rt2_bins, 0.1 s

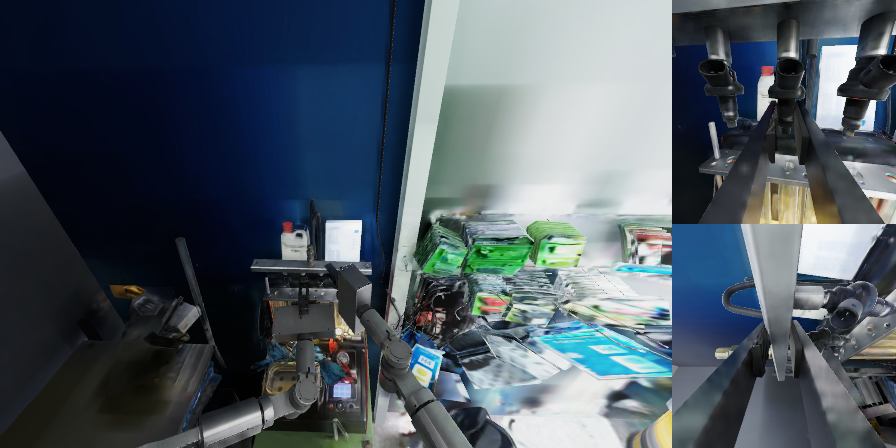R 678 27 459, 86 51 1, 1 1 -100, 17. L 693 108 390, 98 10 18, 10 -99 0, 12. Base. Camera 55 -1 1031, 83 1 -55, 0 -100 -1

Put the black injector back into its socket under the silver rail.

0 128 128 128 128 128 128 255 128 128 127 128 129 128 255 128 128 128
